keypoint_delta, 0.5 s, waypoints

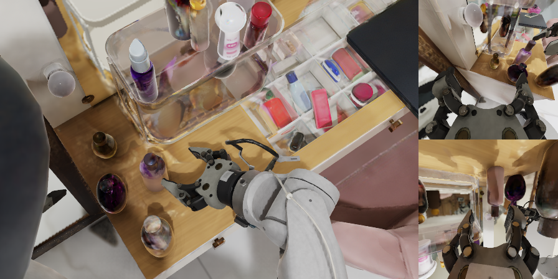R -49 846 270, -71 56 43, -51 0 -86, 72. L -287 826 268, 57 24 79, 82 -3 -57, 121. Camera 953, 0 93 36, 100 0 0

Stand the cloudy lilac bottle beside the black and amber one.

R493507496487498489500498493
